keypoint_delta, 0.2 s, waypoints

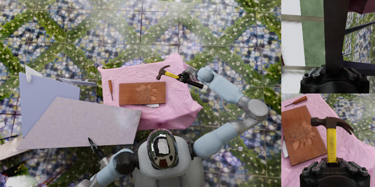R 101 1674 544, -52 82 23, 40 0 92, 24. L -564 1842 131, -61 5 79, 7 100 0, 24. Camera 1853, -9 96 25, 100 10 0

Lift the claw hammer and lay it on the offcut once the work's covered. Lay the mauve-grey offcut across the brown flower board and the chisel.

R499498501509498524490498480 L498508501497472500501519499
